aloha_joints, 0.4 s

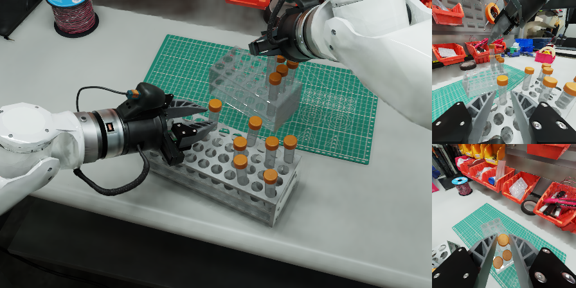R joints 25 -72 -29 -68 124 33 -9, 664 42 174, 60 42 -68, 57 -82 1, 20. L joints 35 -16 -23 -103 -71 9 -21, 538 133 103, 60 -72 -34, -77 -64 0, 26. Camera 13 0 765, 58 13 -80, 21 -98 0
[0.608, -0.287, -0.400, -1.803, -1.240, 0.149, -0.368, 0.32, 0.442, -1.265, -0.501, -1.191, 2.168, 0.583, -0.150, 0.24]

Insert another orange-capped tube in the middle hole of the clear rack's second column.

[0.600, -0.336, -0.397, -1.776, -1.227, 0.163, -0.351, 0.33, 0.385, -1.272, -0.504, -1.195, 2.134, 0.552, -0.167, 0.17]
